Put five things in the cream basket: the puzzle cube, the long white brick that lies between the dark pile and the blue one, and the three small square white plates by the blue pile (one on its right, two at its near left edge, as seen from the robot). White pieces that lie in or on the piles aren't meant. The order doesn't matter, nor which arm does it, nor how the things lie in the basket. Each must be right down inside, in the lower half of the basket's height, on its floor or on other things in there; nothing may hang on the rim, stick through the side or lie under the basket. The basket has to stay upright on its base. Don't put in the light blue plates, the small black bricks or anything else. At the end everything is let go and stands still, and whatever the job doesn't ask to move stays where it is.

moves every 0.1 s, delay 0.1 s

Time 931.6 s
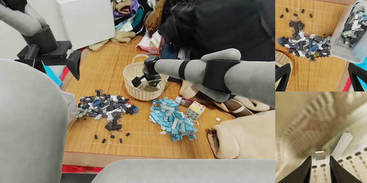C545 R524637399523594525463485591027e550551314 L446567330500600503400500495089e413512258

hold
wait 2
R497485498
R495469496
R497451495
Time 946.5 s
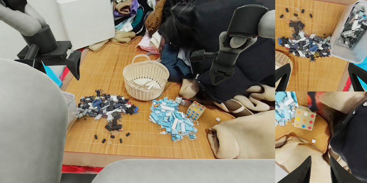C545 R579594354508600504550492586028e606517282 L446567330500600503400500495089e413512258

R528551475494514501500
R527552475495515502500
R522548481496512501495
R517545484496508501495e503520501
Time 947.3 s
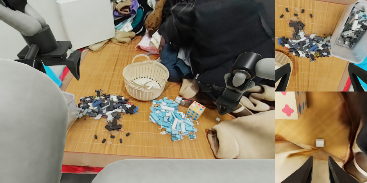C545 R593628342506600494570500572023e612534282 L446567330500600503400500495089e413512258

R500508501
R500506502
R499503502
R499502500
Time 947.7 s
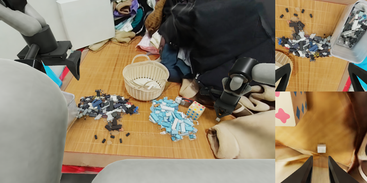C545 R592631342506600494570501572023e612537282 L446567330500600503400500495089e413512258

hold
hold
R501508502
R502516502500499500500
R502519500
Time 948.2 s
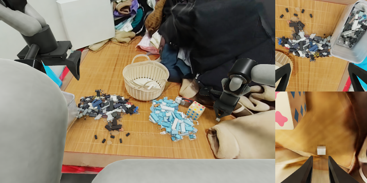C545 R593633342505600494570500572023e612538283 L446567330500600503400500495089e413512258

R500516499
R500510499
R500507499
R500505499
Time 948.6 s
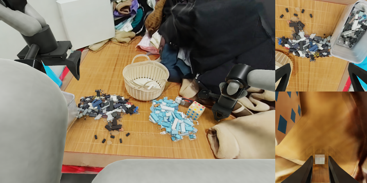C545 R593638342505600494569501572023e611540284 L446567330500600503400500495089e413512258

R501504500
R501503500500500500495
R501502499500500500495
R500502499500500500494
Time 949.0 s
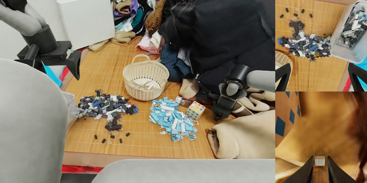C545 R593638342505600494569501572019e611541284 L446567330500600503400500495089e413512258

R500502499500500500494
R500502499499500500494
R500502499499500500495
R501502500500500500495
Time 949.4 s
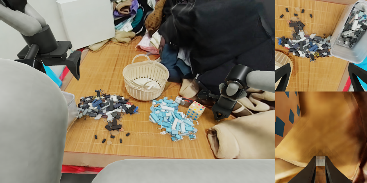C545 R593638342506600494569501572013e611541284 L446567330500600503400500495089e413512258

R500501500500500500495
R500496499500500500507
R500490499
R501475501
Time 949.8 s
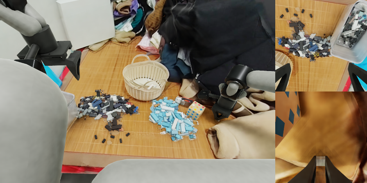C545 R593638342506600494569501572013e611540283 L446567330500600503400500495089e413512258

R501463501
R500471504
R500488502
R499500497
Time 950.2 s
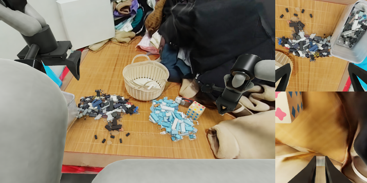C545 R594628344506600496569499572013e612535282 L446567330500600503400500495089e413512258

R499500497
R499500497
R499499498
hold
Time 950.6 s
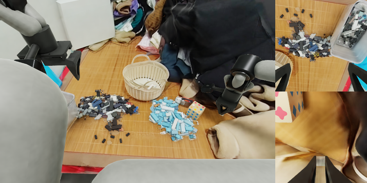C545 R593629343506600495569500572013e612535282 L446567330500600503400500495089e413512258

hold
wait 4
R495485504501497501500
R490470507503493502500
R476466522506490502500
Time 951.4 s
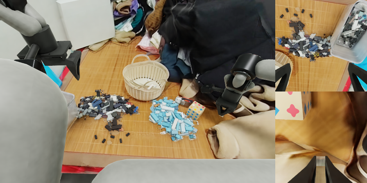C545 R591626341504600493567502574013e612533282 L446567330500600503400500495089e413512258

R465471532507490502500
R453479534506489504500
R450481534506489504500
R452481536507489503500
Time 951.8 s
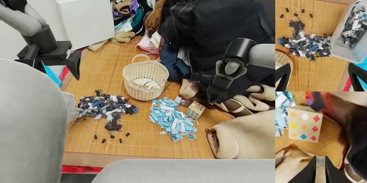C545 R577616351500600500556500583013e609530286 L446567330500600503400500495089e413512258

R453481537507489503500
R452483535506489503500
R450484536506489503500
R449485537506489504500
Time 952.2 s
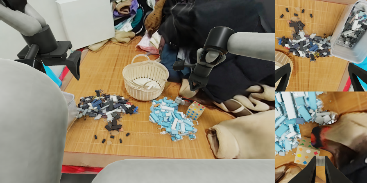C545 R559609364496600507544496590013e601530295 L446567330500600503400500495089e413512258

R449487536506489504500
R449489535506489504500
R448491535506489504500
R447494535506489503500
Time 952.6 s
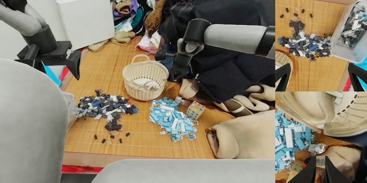C545 R540605377489599513531491595013e589532304 L446567330500600503400500495089e413512258

R448497534506490503500
R447505532506488504500
R449513531506487505500
R458533524505487505500
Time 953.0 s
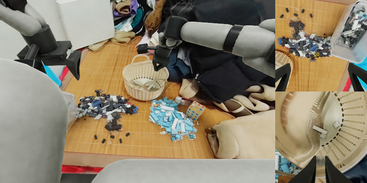C545 R521604391482596520516483597013e575536311 L446567330500600503400500495089e413512258

R466546518505487505500
R479553511503492503500
R487554507501497501500
R490542505
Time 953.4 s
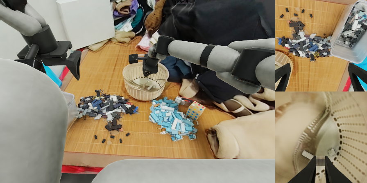C545 R510621399475594522503478598013e565546314 L446567330500600503400500495089e413512258

R489533503
R491520503
R494513502
R496506502501499501514
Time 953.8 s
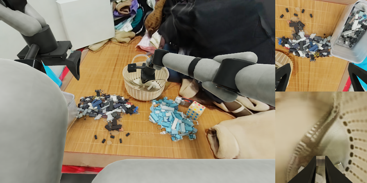C545 R508632400475594521503479598013e557552314 L446567330500600503400500495089e413512258

R498503501501500501514
R499503501501500500509
R499502501
R500502501
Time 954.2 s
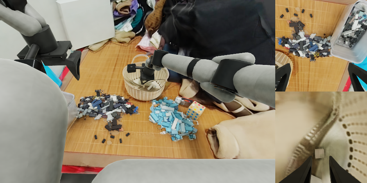C545 R507633400474594522503478598026e557553314 L446567330500600503400500495089e413512258

hold
R500502500
hold
hold
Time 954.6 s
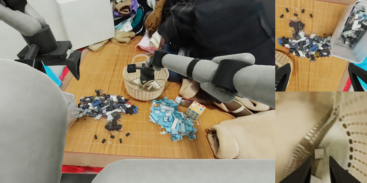C545 R508633400474594522503478597026e557553314 L446567330500600503400500495089e413512258

hold
R502486498
R504471496
R509454497
R512445498500499499500
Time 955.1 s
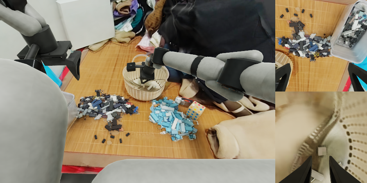C545 R507627398473594522502478598026e561550314 L446567330500600503400500495089e413512258

R517445493499493496508
R520448489499488494508
R530458482498486493514
R537467475498484492510
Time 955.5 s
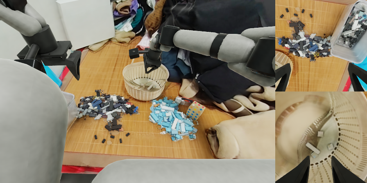C545 R513606394476595517489480597035e572537312 L446567330500600503400500495089e413512258

R544484469497484492514
R548494467497484492509
R549502465497486492512
R548504465498488493508
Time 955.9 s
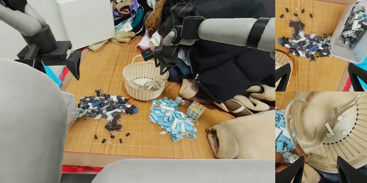C545 R528600381483598509464485592051e586527304 L446567330500600503400500495089e413512258

R546503467498489494509
R547504467499490494506
R547506466499490494510e529491470
R546506466498489495507e526492470
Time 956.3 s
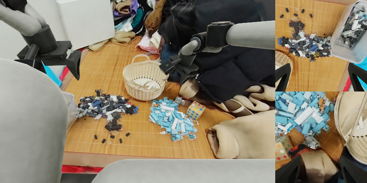C545 R545603367490599504448491585063e598522294 L446567330500600503400500495089e413512258

R546508466498489494500
R547512464497488493500
R535517472498490495511
R526520482500493496511
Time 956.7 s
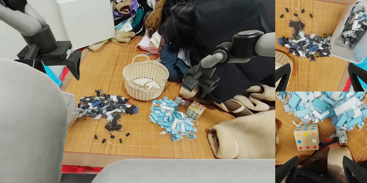C545 R562607353497600500434498575070e606519283 L446567330500600503400500495089e413512258

R514526488500496498506
R505530491
R502524496
R501516498
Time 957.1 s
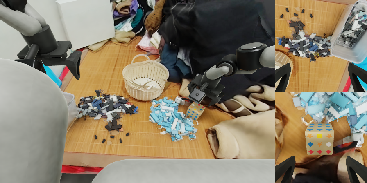C545 R567616349499600500430500571078e607520282 L446567330500600503400500495089e413512258

R500509500
R501507500
R501505500
R502504499
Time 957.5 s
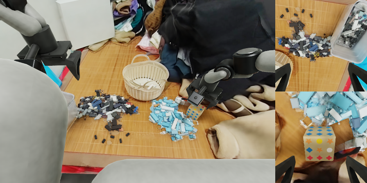C545 R567619349499600500429499571078e607522283 L446567330500600503400500495089e413512258

R502502500
R501502500
R501502500
R501502499
R501502499
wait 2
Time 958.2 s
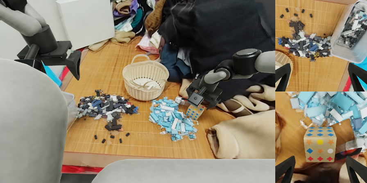C545 R567620349499600500430500571078e607523283 L446567330500600503400500495089e413512258

hold
R501510500
R502520500
R500525498
R498524497
R498514500
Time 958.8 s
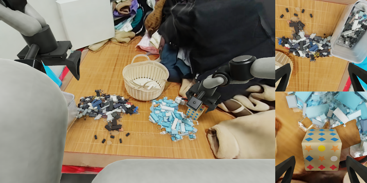C545 R568627349500600500430500571078e607526285 L446567330500600503400500495089e413512258

R499507500
R499502501
R499502501
R499502500500500500492
R500501500500500500492
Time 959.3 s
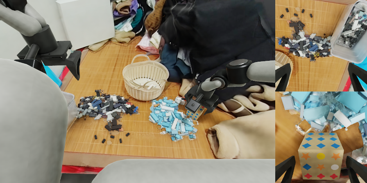C545 R568629349500600500430500571076e606528286 L446567330500600503400500495089e413512258

R499500500500500500485
R499501500500500500485
R499501500500500500485
R499500500500500500485
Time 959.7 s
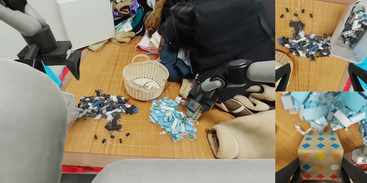C545 R568629349500600500430500571055e606528286 L446567330500600503400500495089e413512258

R499501500500500500492
R499501500500500500492
R500495500500500500492
R500488500
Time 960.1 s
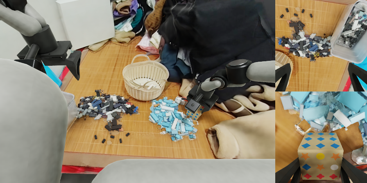C545 R568629349500600500430500571055e606527286 L446567330500600503400500495089e413512258

R501476500
R501464501
R501474502
R501489502
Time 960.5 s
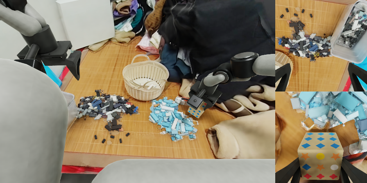C545 R568621349501600499430501571055e607524283 L446567330500600503400500495089e413512258

R500498500
hold
hold
R497484502
R493469504499502501490
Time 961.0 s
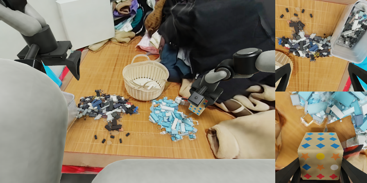C545 R568619349501600499430501572055e607522283 L446567330500600503400500495089e413512258

R480458518501503501490
R470456529502504500490
R462462530501503500490
R460466529501503500490
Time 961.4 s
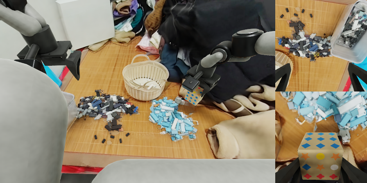C545 R560605355500600498433501575055e604518285 L446567330500600503400500495089e413512258

R462467530501504500490
R460466530501503500490
R458468531501503500490
R457471531
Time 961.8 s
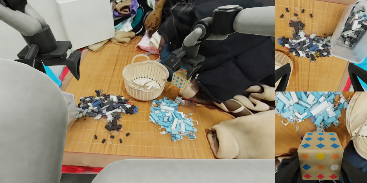C545 R545591367500600499438501578055e595518294 L446567330500600503400500495089e413512258

R454479532501503501490
R452486533501504501490
R453506531500504500490
R455522528500505500490
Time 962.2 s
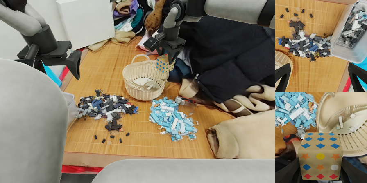C545 R528583381499600500442499582055e581520305 L446567330500600503400500495089e413512258

R466544518499504500490e456524519
R474553513499504500490e463526514
R484555509500503500490
R489557504500503501490
